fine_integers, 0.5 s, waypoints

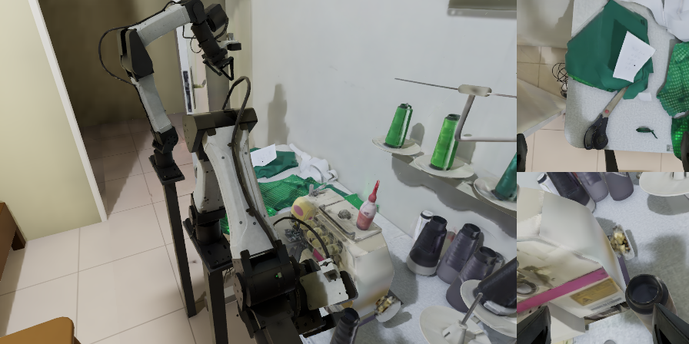R 120 -545 173, 89 0 -45, -21 -89 -41, 67. L 278 269 396, 45 -1 -89, 2 -100 2, 98. Camera -180 -806 659, 42 75 -51, 87 -49 0
11950,-54466,17302,-24122,5897,-14804,6705,27777,26886,39636,30397,357,7182,9820

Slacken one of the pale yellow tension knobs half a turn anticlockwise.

12175,-48050,20414,-13874,14725,-9763,6780,27767,26883,39641,30393,357,7183,9820
